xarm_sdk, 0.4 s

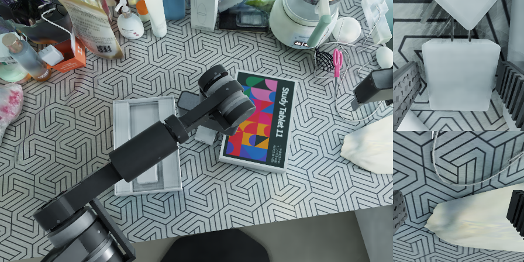R 482 -433 104, 0 -1 -100, -2 -100 1, 80. L 510 -30 32, 0 0 -100, -50 -87 0, 60. Camera 248 46 840, 31 -5 -95, -17 -99 0
right.set_servo_cartesian([482.4, -433.4, 104.3, 179.6, 0.1, -1.2])
right.set_gripper_position(850)
left.set_servo_cartesian([510.0, -29.7, 32.0, -179.8, -0.1, -29.8])
left.set_gripper_position(636)

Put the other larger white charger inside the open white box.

right.set_servo_cartesian([482.5, -433.5, 104.3, 179.7, 0.1, -1.2])
left.set_servo_cartesian([509.6, -29.5, 22.9, -179.8, 0.1, -29.7])
left.set_gripper_position(637)
